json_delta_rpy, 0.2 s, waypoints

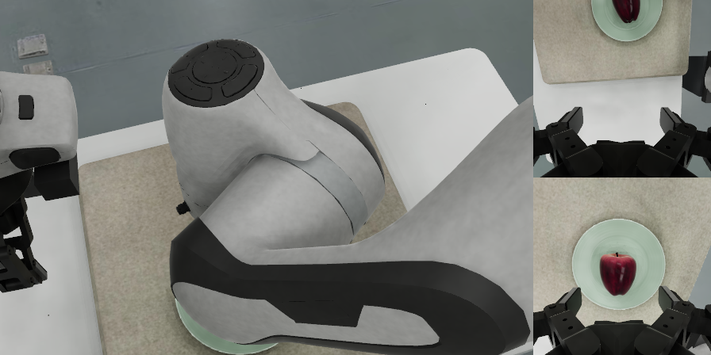R 322 50 195, 0 -1 -100, -94 -33 0, 85. L 334 242 324, 2 -1 -100, -100 2 -2, 85. Camera 47 78 839, 50 -11 -86, -22 -97 0

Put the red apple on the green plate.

{"right": {"position": {"x": 1.3, "y": -0.3, "z": -0.3}, "rotation": {"roll": 0.0, "pitch": -0.1, "yaw": 0.0}, "grip": 1.00}}
